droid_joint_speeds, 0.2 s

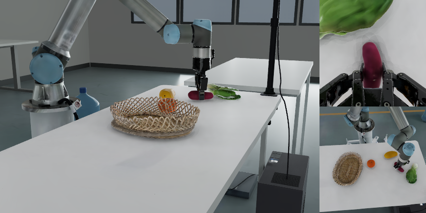R joints 156 -121 -99 -50 90 8, 376 511 19, 0 0 -100, 84 -54 0, 39. Camera 1489 -601 363, -76 61 -24, 62 78 0

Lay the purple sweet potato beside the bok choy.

[-0.01, -0.01, 0.03, -0.04, 0.02, -0.01, 0.20]
